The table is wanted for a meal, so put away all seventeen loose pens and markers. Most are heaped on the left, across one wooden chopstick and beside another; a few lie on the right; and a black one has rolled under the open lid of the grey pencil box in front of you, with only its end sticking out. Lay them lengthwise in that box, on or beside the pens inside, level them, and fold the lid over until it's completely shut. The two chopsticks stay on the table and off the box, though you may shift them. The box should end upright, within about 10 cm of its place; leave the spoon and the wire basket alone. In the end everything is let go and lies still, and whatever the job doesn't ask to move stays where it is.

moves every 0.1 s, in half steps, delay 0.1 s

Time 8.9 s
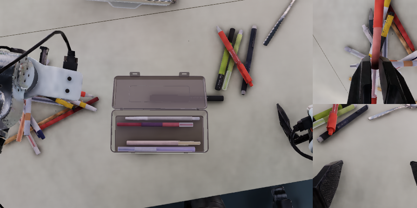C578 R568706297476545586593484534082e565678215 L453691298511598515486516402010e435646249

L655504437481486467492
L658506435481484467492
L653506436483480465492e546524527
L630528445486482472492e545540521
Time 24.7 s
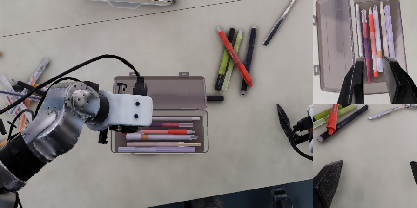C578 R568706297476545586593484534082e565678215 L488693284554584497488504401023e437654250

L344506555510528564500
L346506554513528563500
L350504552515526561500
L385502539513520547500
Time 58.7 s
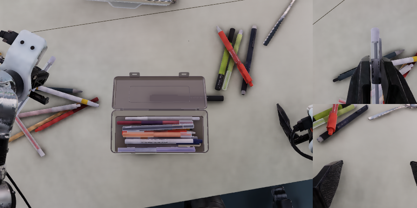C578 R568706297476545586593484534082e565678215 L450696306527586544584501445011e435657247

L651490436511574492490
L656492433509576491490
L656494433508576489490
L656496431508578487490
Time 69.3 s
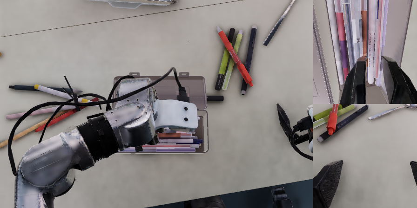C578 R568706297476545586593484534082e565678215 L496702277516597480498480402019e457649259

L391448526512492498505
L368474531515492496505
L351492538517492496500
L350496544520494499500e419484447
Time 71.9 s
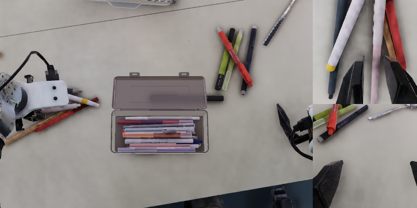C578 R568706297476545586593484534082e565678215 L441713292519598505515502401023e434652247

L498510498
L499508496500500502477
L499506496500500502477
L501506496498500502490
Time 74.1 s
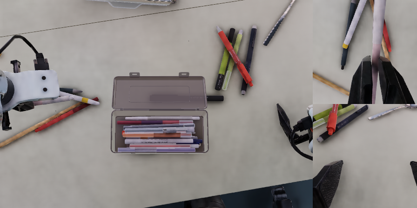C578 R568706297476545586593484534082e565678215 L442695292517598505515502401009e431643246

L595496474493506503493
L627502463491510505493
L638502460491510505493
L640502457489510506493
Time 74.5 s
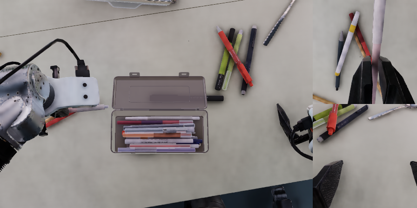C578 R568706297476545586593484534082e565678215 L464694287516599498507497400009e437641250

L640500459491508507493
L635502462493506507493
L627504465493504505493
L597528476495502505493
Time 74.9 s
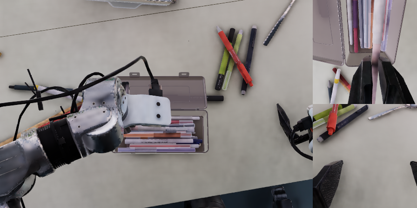C578 R568706297476545586593484534082e565678215 L491695278513599490498490401009e452643258

L569550488497498504493
L533560499
L509556507
L496538512504498503514
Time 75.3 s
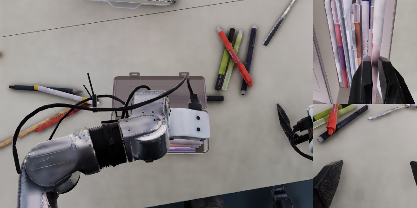C578 R568706297476545586593484534082e565678215 L501703275512598487499487401009e463648260

L497524508504502503511
L497512506504502503508
L497508504
L500506502
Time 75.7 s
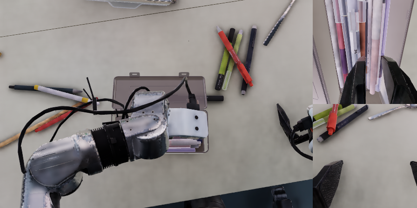C578 R568706297476545586593484534082e565678215 L500706276512599488499488401019e464650260

L500506502
L498506502
L497506504
L498504502
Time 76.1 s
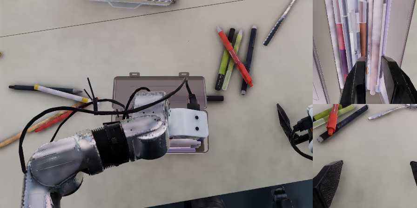C578 R568706297476545586593484534082e565678215 L501706276511599488499488401019e464651260

hold
hold
L498482502
L495462503
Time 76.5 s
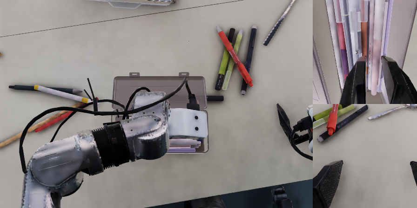C578 R568706297476545586593484534082e565678215 L500706277511599489499489401019e463649260

L467442515502504500500
L446434524502510502500
L411454541505516505506
L391480550507522507506
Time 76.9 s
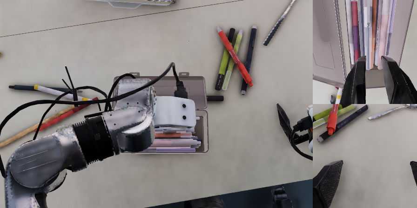C578 R568706297476545586593484534082e565678215 L491696282509599492496493400021e456643259

L373496562509526507500
L373498566511528508500
L375502566511524508500
L379502565509522507500
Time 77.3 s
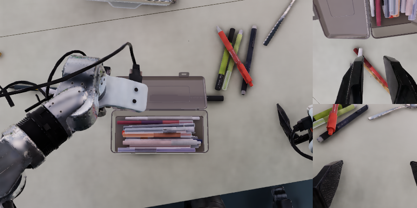C578 R568706297476545586593484534082e565678215 L471696292505600497484498401024e447641257

L408512549507516505500
L430522534506510503500
L467516517504506501500
L486504510
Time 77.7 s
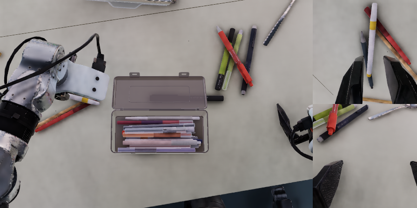C578 R568706297476545586593484534082e565678215 L456699299502600500475500403024e444644256

L495496505
L498496502
L498496502
L498498502
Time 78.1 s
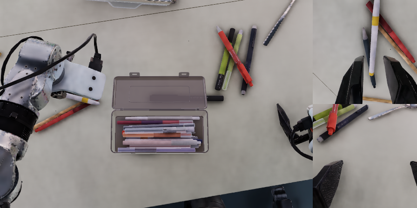C578 R568706297476545586593484534082e565678215 L455699300502600501474501403024e445644256

L498498502
L498496502
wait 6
L500526500500502500500
L500552498500506500500
L498566498
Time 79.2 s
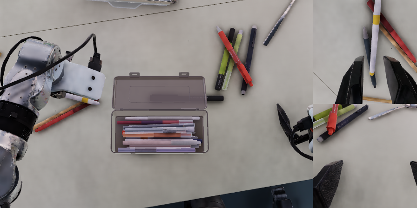C578 R568706297476545586593484534082e565678215 L455703300502600501474502403024e445646256

L496564497
L496542499
L496524499
L496512499
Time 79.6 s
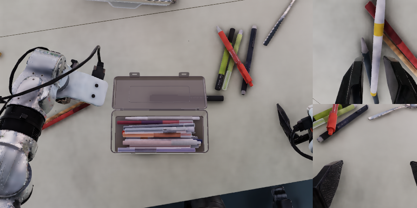C578 R568706297476545586593484534082e565678215 L454710300502600502473503404024e447651256

L498510498
L499506496498502502476
L501502496498502502476
L501504496498502502490
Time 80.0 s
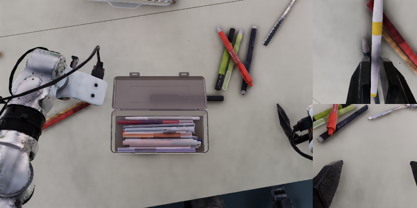C578 R568706297476545586593484534082e565678215 L454711300502600502473503404009e447651256

L501504496498502502492
L500474498500500502492
L500446498500500502492
L503424496
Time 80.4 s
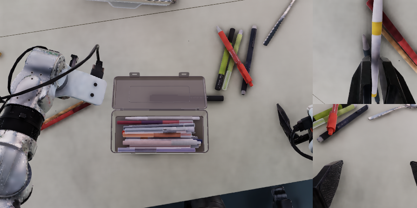C578 R568706297476545586593484534082e565678215 L453706301500600503474503404009e446648256

L509418493
L511448494
L509480495
L505500497
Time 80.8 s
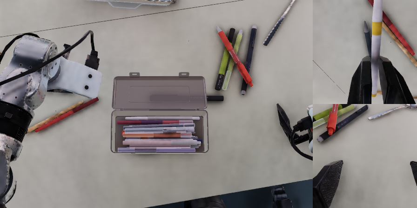C578 R568706297476545586593484534082e565678215 L453696301500600503473503404009e443642255

L504500499
L504500499
L504500499
hold
hold
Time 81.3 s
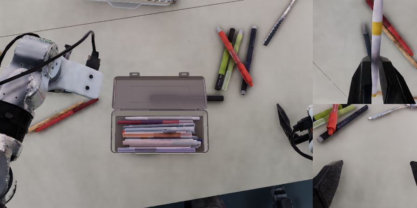C578 R568706297476545586593484534082e565678215 L454695300501600502473502404009e443642255

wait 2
L515500494500498498492
L530500490502496498492
L566500478509490497492
L596498470517486496492
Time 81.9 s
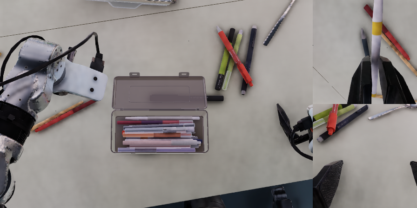C578 R568706297476545586593484534082e565678215 L459696298502600503475503403009e444642255

L621496460519482497492
L630496457521480497492
L634496456523478497492
L626494456522476499492
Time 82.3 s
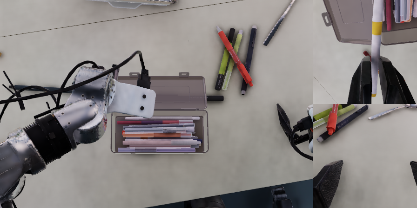C578 R568706297476545586593484534082e565678215 L479696291503599512483512402009e449642257

L608510466520476499492
L587526475518478499492
L550540489514482500492
L522540503512486500492
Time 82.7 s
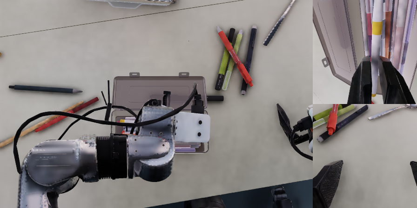C578 R568706297476545586593484534082e565678215 L501701282503598521493521403009e464648260

L502528512510492502514
L500516510506498501510
L501506508506500501507
L501506504
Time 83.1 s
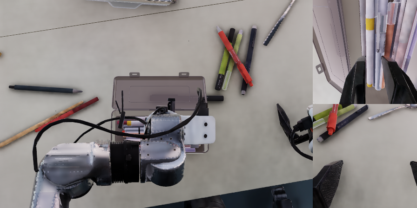C578 R568706297476545586593484534082e565678215 L501705283501597524497524403019e467653259

L501502504
L501500504
L501502504
L501502504
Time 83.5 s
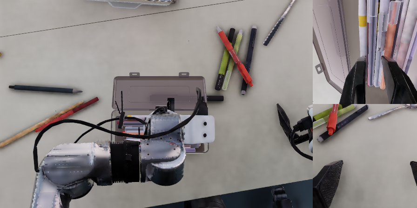C578 R568706297476545586593484534082e565678215 L501705283501597524497524403019e467653259

hold
hold
hold
L498482500
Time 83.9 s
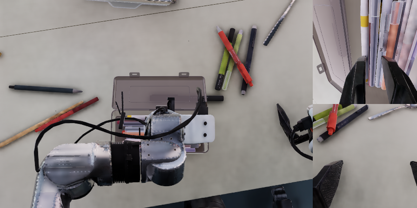C578 R568706297476545586593484534082e565678215 L501705284501597525497525403019e467653259

L496466501
L473448506
L452442513494502497500
L416460524492504497505
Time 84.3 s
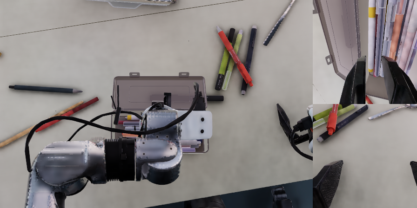C578 R568706297476545586593484534082e565678215 L496697287500596526498526404019e461648259

L398484529492508497505
L379498534492508499500
L377502536492512499500
L374502544492510499500
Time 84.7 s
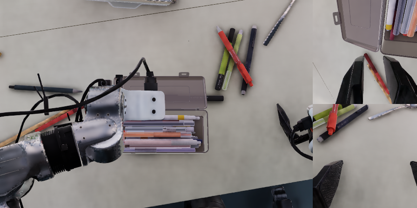C578 R568706297476545586593484534082e565678215 L474695293501597523496523403023e446642256

L369502547494510501500
L378506546494508499500
L382508543496506499500
L414524531
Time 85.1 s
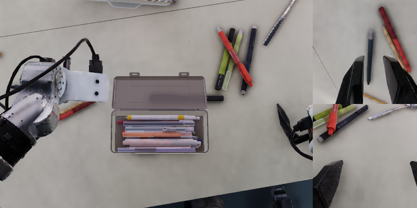C578 R568706297476545586593484534082e565678215 L452697301502598519492519402023e437643251

L438536523498502500500
L468526513
L485506508
L491496503
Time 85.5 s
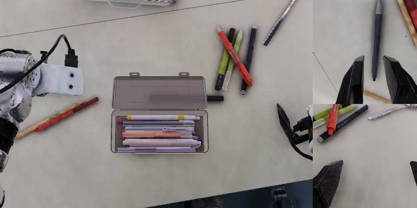C578 R568706297476545586593484534082e565678215 L445702304502598518491518402023e438646252

L498496502
L498496502
L498496502
L498496502
L498496502
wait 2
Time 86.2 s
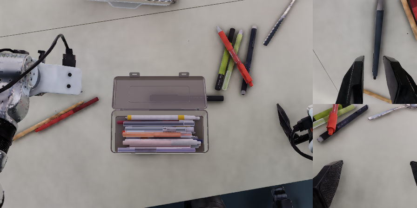C578 R568706297476545586593484534082e565678215 L444702304502598518491518402023e438646252

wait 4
L500526498
L500552498
L500568498
L500566500
L498542500
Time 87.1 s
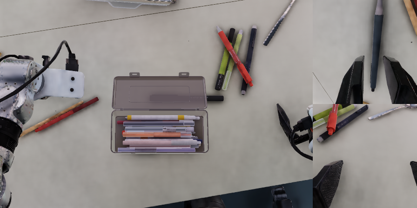C578 R568706297476545586593484534082e565678215 L445710304504598518492518402023e439650252

L494524499
L497514495
L497514495
L499512494500500502477
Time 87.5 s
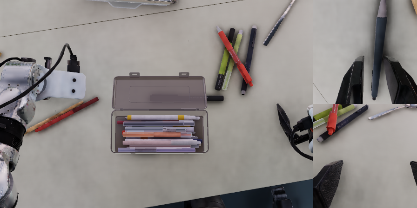C578 R568706297476545586593484534082e565678215 L445712304504598519492520402023e441652253

L499510494500500502477
L501508494498500502490
L499508494498500502492
L499476494498500502492
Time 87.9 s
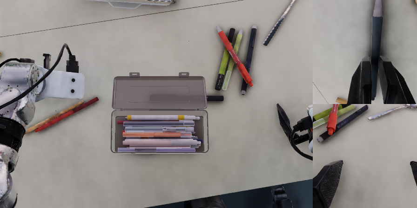C578 R568706297476545586593484534082e565678215 L444713304503598520493520402010e440651252

L503444492498502502492
L505414495
L509404495
L511440496
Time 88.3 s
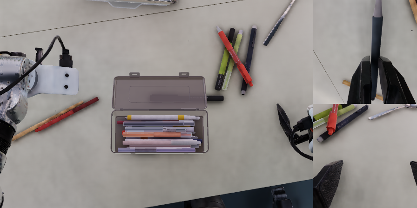C578 R568706297476545586593484534082e565678215 L442699304501598520493520402010e437646251

L511478496
L509500497
L506500499
L504500501
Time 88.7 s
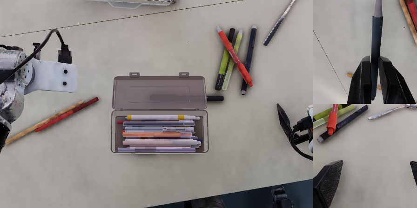C578 R568706297476545586593484534082e565678215 L444696303502598519492519402010e436642251

L506500501
L504500501
hold
hold
